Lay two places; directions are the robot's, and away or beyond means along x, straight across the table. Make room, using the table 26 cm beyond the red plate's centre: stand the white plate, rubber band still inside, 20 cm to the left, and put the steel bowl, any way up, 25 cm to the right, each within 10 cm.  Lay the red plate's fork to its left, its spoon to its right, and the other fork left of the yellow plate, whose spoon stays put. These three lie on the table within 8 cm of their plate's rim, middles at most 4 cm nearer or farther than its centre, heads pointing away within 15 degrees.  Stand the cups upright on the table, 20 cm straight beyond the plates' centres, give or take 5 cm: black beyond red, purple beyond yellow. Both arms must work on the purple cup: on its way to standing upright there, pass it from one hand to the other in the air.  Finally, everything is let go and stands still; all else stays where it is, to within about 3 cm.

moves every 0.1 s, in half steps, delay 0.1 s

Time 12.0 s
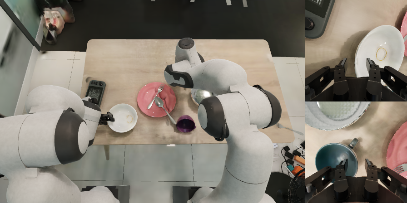C568 R548756393510599506419511443039e562627295 L448760327541590511587457524042e442604270

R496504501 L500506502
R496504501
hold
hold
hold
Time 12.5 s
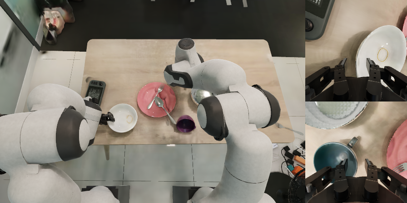C568 R547757393509599506418510443039e562628296 L448761327541590510587457523042e442604271

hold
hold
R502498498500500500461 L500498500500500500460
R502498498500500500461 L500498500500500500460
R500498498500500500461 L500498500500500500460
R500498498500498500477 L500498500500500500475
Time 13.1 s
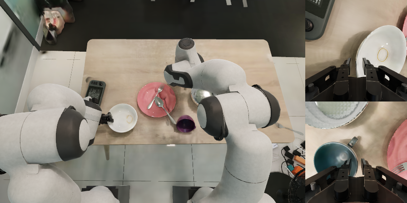C568 R547757394509599506418511443007e562628296 L448761327541590510587457523010e442604272

R500498498500498500493 L500498500500500500490
R499502496500498500494 L500498500500500500494
R499502496500498500494 L500498500500500500494
R501502496500498500494 L500498500500500500494
R501502496
R501502496
R501502496
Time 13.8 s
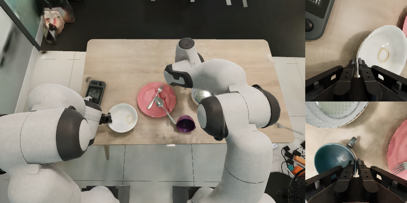C568 R547757394509599506418511443006e562628296 L448761327541591510587458523006e442604271

R501502496
R499494496 L500486500
R499486496 L500474502
R488462500 L498448528
R475440503 L499424555
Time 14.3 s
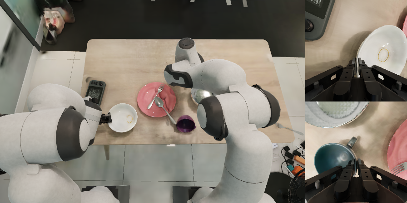C568 R547757394509599506419511443006e562627295 L448760328541591510588458523006e442604271

R444426515498498500494 L498420600
R416420524498496500494 L500426631
R389434535 L500450649
R373454544498496500494 L496476658
R370478549 L494502662
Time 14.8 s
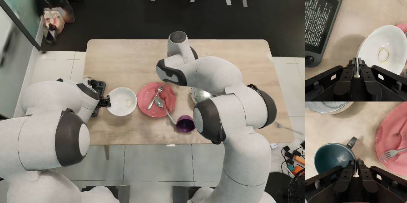C568 R529746397508599507423511438006e556628295 L447745355541590514587457522006e443605273

R370498555498500500494 L491524666492500498494
R382518558 L488534669492500500494
R392528560498502502494 L488536671492502500494
R416534554 L485534673492502500494
R435536548 L485530675492502500494
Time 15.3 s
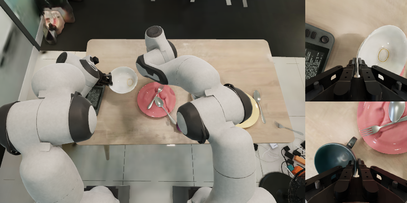C568 R509749403508599507426511434006e547637298 L447746383541590514587456522006e442616286

R460534539498506500494 L483532676492500500494
R477530532498508500494 L481536674492500500494
R491522527498508500494 L480548657493500503494
R498514522500508500494 L479556643493500503494
R500504518500508500494 L478564608493500503494
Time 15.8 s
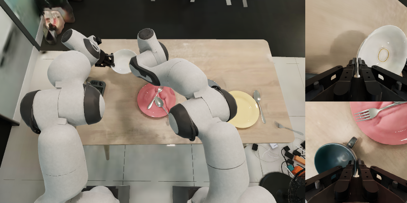C568 R503757406508599507426510433006e544647301 L447750413542590514587456522006e442636301

R502502513498508500494 L478568579493500503494
R502502511498508500494 L476562546493500503494
R502502511498508500494 L474552525493500503494
R502502511498508500494 L473534511493498503494
R502502511498508500494 L473520503493498503494
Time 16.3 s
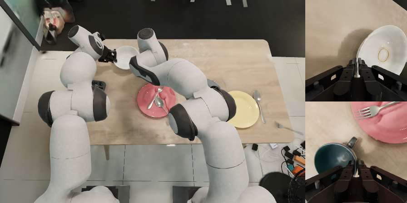C568 R503757407508599507426511434006e543649302 L448760423542590513587456521006e441653308

R502502511498508500494 L472508498494498501494
R502502509498508500494 L472504498494498501494
R503502507 L472504496494498501494
R501502504 L473504494492498500494
L473506494492498500494
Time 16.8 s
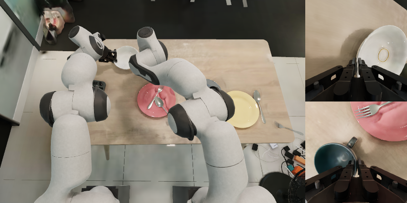C568 R503757408508599506424510436006e543650302 L448761423542590513588457521006e441655308

L473506494492498500494
L476506497
L485504501
L498504502
L506500501
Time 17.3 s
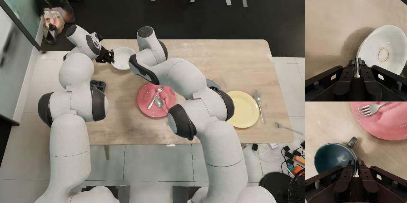C568 R503757408509599506424510436006e543651302 L443761422541591510587458524006e439656308

L510500500
L506498499
hold
hold
hold
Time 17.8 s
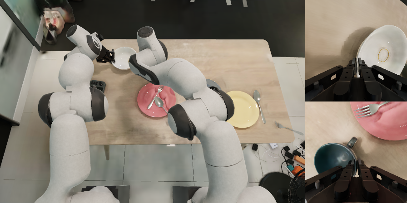C568 R503757408509599506424510436006e543651302 L445761423542590510587457524006e439657309

hold
R502502500500500500526 L498500500502500502526
R502502500500500500526 L498500500502500502526
R502502500500498500526 L498500500502500502526
R502496500502498500515 L498500500502500502515
R499488504
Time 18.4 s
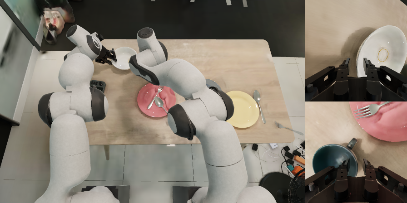C568 R503759407509599505423510436032e543651303 L445761423542590510587457524032e439657309

R499484506
R499486504
R502488500 L501500496
R502492498 L501500494
R503494496 L501500494
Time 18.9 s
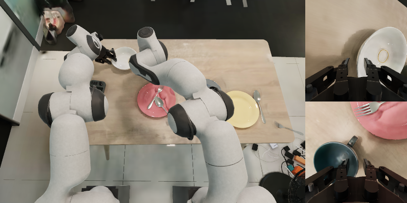C568 R503757409508599507423510437032e543651303 L444761423541590511587457524032e439657309

R505498495 L501500494
R506500493 L501500494
R504488491 L497490493
R502474490 L493480494
R515440475500502498500 L481450492
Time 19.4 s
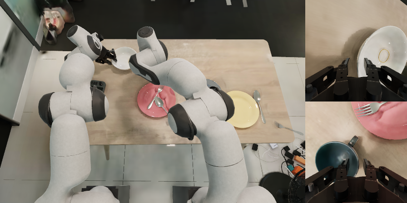C568 R503756409508599507424511436032e544648301 L444761423540591511588458524032e439655308

R529412459 L473422491
R568414424501506494500 L472398488
R603424392504510493500 L477382483
R633450366504514491505 L486402481495502495500
R651470347504518491505 L493428482495500495500
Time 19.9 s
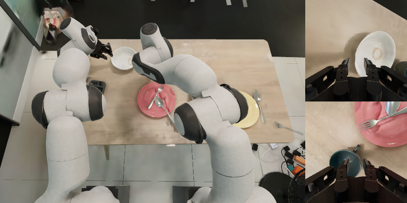C568 R513743400510599509423514437032e548632294 L439744423539591513588459522032e439647306

R657482340504518491508 L499464484495500495500
R655486342504518491500 L501490486495498495500
R649488347506518491505 L502504488495498495500
R646486354508518491500 L502504490495498495500
R640492363507518493500 L503500495495498495500
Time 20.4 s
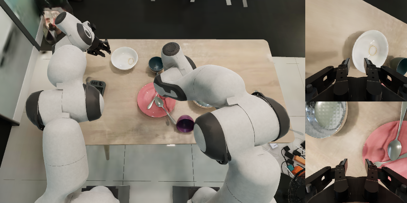C568 R541741374518598511420521444042e557611278 L439740421539591512588459523032e439642304

R634498372507518493500 L502496498
R605502403507516495500 L502496498
R575506434507514497500 L502496502
R539502467504510499500 L501494504
R518498491504508501500 L501496506
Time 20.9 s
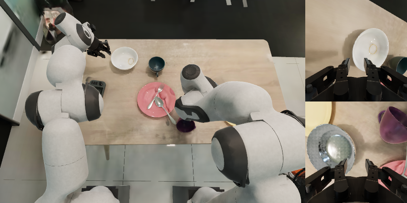C568 R560743355522597512418525449042e562602267 L439740420541591510587458524032e438642304

R509496506504508501500 L501498506
R508494512504508501500 L501502504
R508494510504508499500 L502504502
R508494510504508499500 L500506502
R508494510502506498500 L500506502
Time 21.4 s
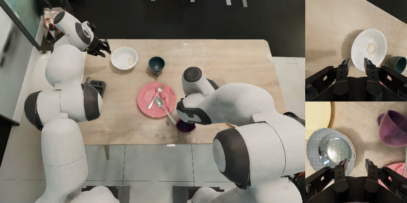C568 R560743355522597512417525450042e563602266 L439739421542590510587457524032e438642304

R505496507 L498506502
R501496506 L500506502
R497498505 L500506502
R497500505 L500506502
R499500504 L499504504
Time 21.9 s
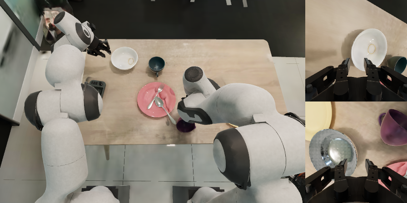C568 R561742355522597513416526452042e563602266 L439740421542590510587457524032e438642304

L499502504
L499500504
hold
hold
hold
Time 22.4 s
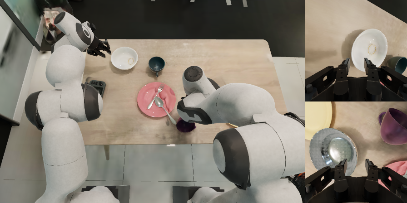C568 R561742355523597513416526452042e563602266 L439740421541590510587457524032e438643304

hold
hold
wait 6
R499514506
R500524508
R503546513
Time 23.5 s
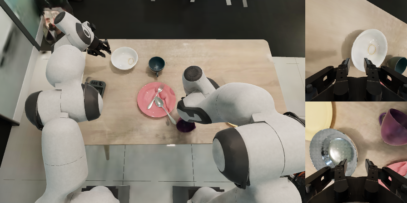C568 R561744355523597512416526452042e562603269 L439740421541590510587457524032e438643304

R507566518
R511572518
R513570519
R511550517
R507530514
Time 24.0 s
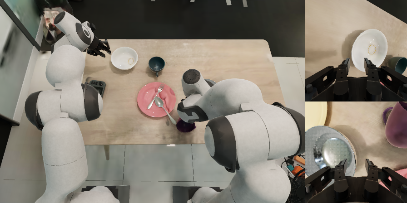C568 R563755357524597510417526451042e560608275 L439740421541590510587457524032e438643304

R503512513505502503500
R500500510505502503500
R500494508505502503500
R501494506505502503500
R501496504505502503500
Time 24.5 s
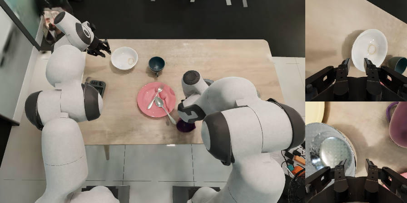C568 R563756358524597511417526451042e560610278 L439740421541590510587457524032e438643304

R501496504505502503500
hold
hold
R501500494
R500500492
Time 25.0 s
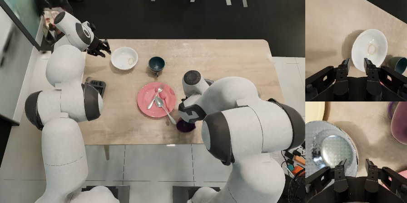C568 R563756359523596513416526452042e560610278 L439740421541590510587457524032e438643304

R500500492
R500500492
R501498494
R501498496
R500496498
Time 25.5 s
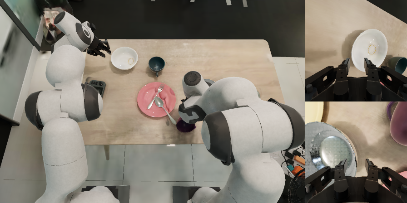C568 R563756358522597513416526452042e560609278 L439740421541590510587457524032e438643304

R500496500
R500496500
R500496500
R500496500
R500496500
R500496500
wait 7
R500500500498500500460
